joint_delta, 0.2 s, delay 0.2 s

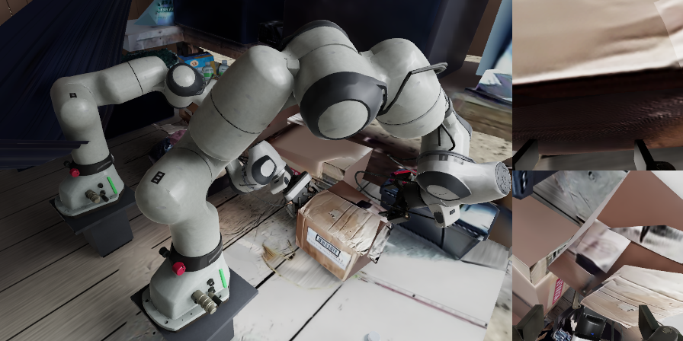R joints -65 38 27 -106 29 117 1, 529 -519 296, 22 68 -70, -80 -28 -53, 88. L joints -15 79 -39 -88 -22 194 116, 541 -277 96, 25 -63 -74, -90 13 -42, 88. Camera -296 -744 921, 61 56 -56, 68 -74 0

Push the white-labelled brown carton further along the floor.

R509502572461519588324500 L373519544618453469449499
